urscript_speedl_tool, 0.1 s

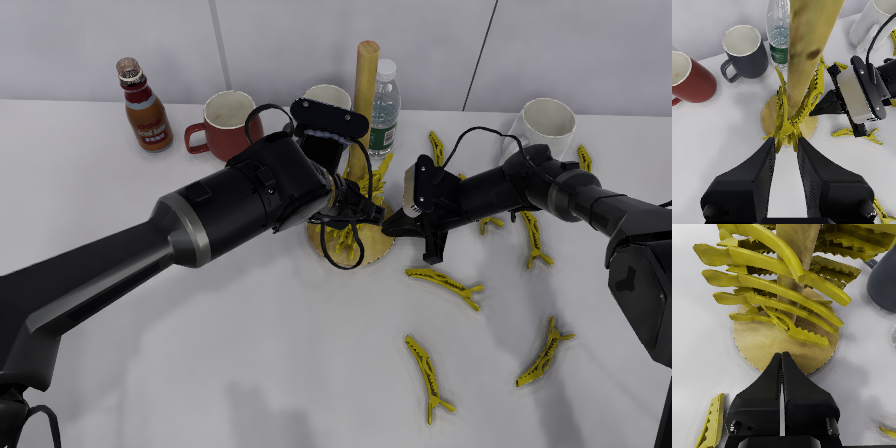R 95 672 413, -72 69 9, 9 -3 100, 0. L 5 536 367, 19 84 50, 93 1 -36, 23. Camera 695, 2 85 53, 100 -2 0

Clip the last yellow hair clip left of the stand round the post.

speedl(in_tool([0.000, 0.000, 0.000, 0.00, 0.00, 0.00]), a=5) # right
rq_move(255) # right
speedl(in_tool([0.007, -0.007, 0.012, 0.01, 0.02, 0.00]), a=5) # left
rq_move(255) # left
